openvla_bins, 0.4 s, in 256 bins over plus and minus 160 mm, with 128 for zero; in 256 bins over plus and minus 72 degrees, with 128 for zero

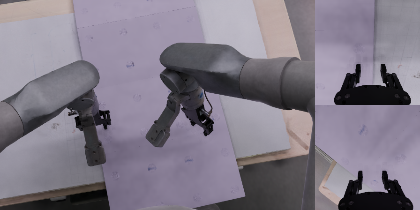R 110 53 1099, 22 49 84, -67 -55 50, 39. L -163 57 1123, 2 37 93, -98 20 -6, 39. Camera 1126, 0 -29 -96

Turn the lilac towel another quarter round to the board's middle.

137 88 145 131 118 113 145 130 140 125 131 127 129 145
